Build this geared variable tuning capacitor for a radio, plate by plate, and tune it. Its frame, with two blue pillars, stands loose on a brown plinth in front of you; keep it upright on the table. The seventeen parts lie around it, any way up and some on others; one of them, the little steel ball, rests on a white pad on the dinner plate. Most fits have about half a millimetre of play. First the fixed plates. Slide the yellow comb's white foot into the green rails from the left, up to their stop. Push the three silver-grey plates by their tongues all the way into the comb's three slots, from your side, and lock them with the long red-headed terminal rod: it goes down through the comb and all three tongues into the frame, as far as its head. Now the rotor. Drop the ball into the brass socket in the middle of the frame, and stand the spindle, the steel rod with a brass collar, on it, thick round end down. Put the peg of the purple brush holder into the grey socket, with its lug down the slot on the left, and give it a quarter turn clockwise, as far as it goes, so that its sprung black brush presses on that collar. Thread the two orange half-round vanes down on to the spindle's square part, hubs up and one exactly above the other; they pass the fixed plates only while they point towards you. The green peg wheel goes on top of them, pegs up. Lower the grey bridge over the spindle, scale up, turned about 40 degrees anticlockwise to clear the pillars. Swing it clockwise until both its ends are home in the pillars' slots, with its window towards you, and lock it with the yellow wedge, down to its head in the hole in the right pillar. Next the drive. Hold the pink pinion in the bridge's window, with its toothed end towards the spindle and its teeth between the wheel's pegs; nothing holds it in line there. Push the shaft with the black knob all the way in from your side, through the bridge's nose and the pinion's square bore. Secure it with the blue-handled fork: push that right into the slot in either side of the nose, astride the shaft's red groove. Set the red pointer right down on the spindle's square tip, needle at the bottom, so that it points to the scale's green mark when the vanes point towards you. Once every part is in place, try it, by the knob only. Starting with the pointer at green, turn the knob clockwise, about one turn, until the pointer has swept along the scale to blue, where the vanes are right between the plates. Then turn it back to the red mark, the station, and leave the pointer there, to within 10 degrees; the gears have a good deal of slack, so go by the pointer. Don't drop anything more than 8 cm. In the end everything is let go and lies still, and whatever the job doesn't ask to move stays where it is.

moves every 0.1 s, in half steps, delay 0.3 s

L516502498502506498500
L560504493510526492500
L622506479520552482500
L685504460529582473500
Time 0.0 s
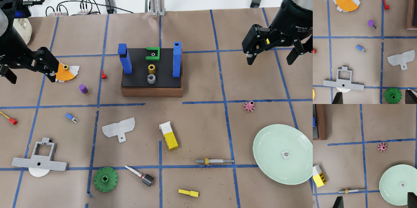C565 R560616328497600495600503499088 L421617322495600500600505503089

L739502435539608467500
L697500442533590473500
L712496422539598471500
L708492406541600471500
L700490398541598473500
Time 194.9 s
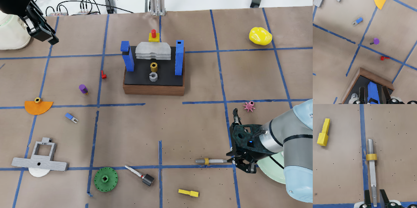C565 R548685288466594494500506600022 L429610350514599506456500590028

R452512499506498500500
R462510501
R466512501
R468512501
R468512499
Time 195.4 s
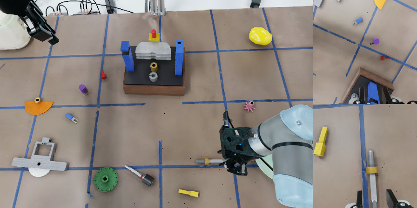C565 R542687287466594496500504600037 L429610350514599506456500590028

R470512499504500500500
R470512499
R476510501
R482512500
R486514500
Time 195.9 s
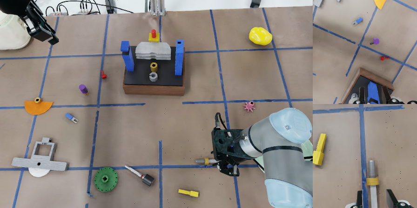C565 R537688287466594498499502600037 L429610350514599506456500590028

R488516500
R490518500
R492516500
R492516500
R494514498
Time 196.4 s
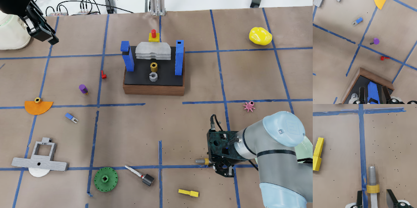C565 R534690287466594499499501600037 L429610350514599506456500590028

R494514498
R496510498
R496510500
R496508500
R496508500
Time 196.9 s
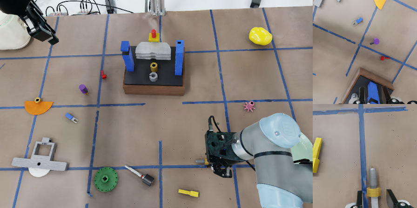C565 R533693287466594499499501600037 L429610350514599506456500590028

R496508500
R496510500
R496510500
R496510500
R496508500
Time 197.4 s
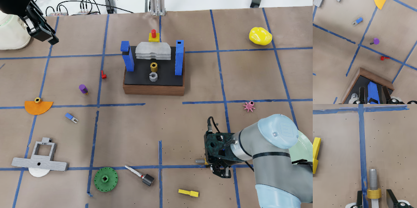C565 R533694287466594499499501600037 L429610350514599506456500590028

R496508500
R496508500
R496508500
R496506500
R496504500
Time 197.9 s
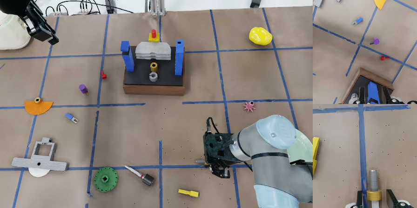C565 R532695287466594499499501600037 L429610350514599506456500590028

hold
hold
hold
hold
hold
